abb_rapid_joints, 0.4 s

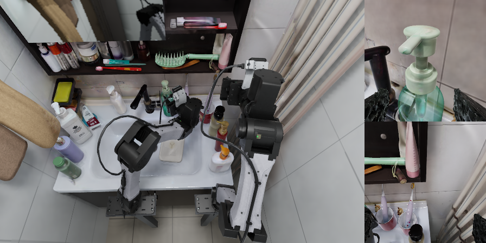R joints -10 64 108 -65 -4 -2, 265 -222 483, 93 -8 -37, -9 -100 0, 94. L joints -41 111 65 32 -72 -15, 445 14 205, 85 51 -9, 52 -85 4, 59. Camera -160 -32 946, 53 -1 -85, -2 -100 -1
T_ROB_R: MoveAbsJ [-10.0,64.1,107.8,-65.4,-4.0,-2.1], vmax, fine, tool0;
T_ROB_R: g_MoveTo 94.0;
T_ROB_L: MoveAbsJ [-41.5,110.6,64.9,32.1,-72.4,-15.3], vmax, fine, tool0;
T_ROB_L: g_MoveTo 58.7;

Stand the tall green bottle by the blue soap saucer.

T_ROB_L: MoveAbsJ [-38.1,112.1,65.8,35.1,-67.8,-11.4], vmax, fine, tool0;
T_ROB_L: g_MoveTo 58.5;
